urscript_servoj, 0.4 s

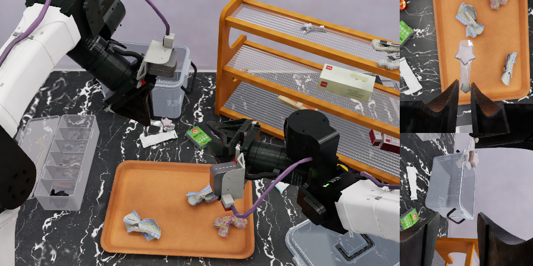R joints 31 82 37 35 -36 -78, 328 -23 213, 39 91 -14, 32 1 95, 40. L joints -18 121 129 -92 42 75, 358 93 226, -12 -67 -73, -99 13 5, 11. Camera -115 -3 734, 65 0 -76, 1 -100 0
servoj([0.5444, 1.4228, 0.6535, 0.6078, -0.6233, -1.3552]) # right
rq_move(146) # right
servoj([-0.3203, 2.1087, 2.2541, -1.6001, 0.7410, 1.3175]) # left
rq_move(224) # left

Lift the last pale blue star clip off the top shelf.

servoj([0.5486, 1.3356, 0.5831, 0.7504, -0.4122, -1.1233]) # right
rq_move(156) # right
servoj([-0.2176, 2.1168, 2.2078, -1.6310, 0.5322, 1.4450]) # left
rq_move(233) # left
